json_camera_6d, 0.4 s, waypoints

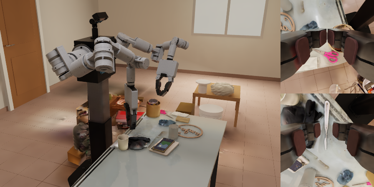R -61 219 1776, -1 94 35, -31 -33 89, 41. L 154 16 2058, -25 96 -8, -80 -16 58, 18. Camera 895, 0 -94 -34
{"right": {"position": [-0.061, 0.219, 1.776], "rotation": [-0.952, 0.098, -0.291, -0.307, -0.333, 0.892], "gripper": 0.041}, "left": {"position": [0.154, 0.016, 2.058], "rotation": [-0.550, -0.213, -0.808, -0.796, -0.159, 0.584], "gripper": 0.018}}

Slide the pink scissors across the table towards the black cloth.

{"right": {"position": [-0.061, 0.219, 1.776], "rotation": [-0.952, 0.098, -0.291, -0.307, -0.333, 0.892], "gripper": 0.041}, "left": {"position": [0.178, 0.015, 2.055], "rotation": [-0.618, -0.133, -0.775, -0.758, -0.162, 0.632], "gripper": 0.020}}
